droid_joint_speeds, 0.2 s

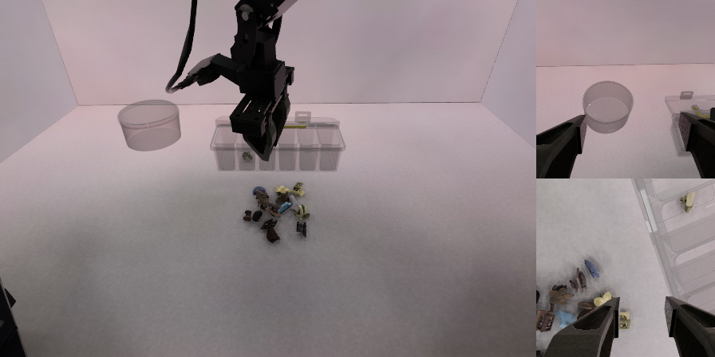R joints 44 31 5 -14 49 -15, 347 14 83, 18 -5 -98, 92 -33 19, 32. L joints -5 -55 61 -5 19 0, 270 268 335, 90 -12 -42, -9 -99 10, 69. Camera -101 11 337, 81 1 -59, 1 -100 -1

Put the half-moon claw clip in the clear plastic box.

[0.00, -0.29, 0.50, 0.24, -0.08, 0.47, 0.44, 0.00, 0.00, 0.00, 0.00, 0.00, 0.00, 0.00]
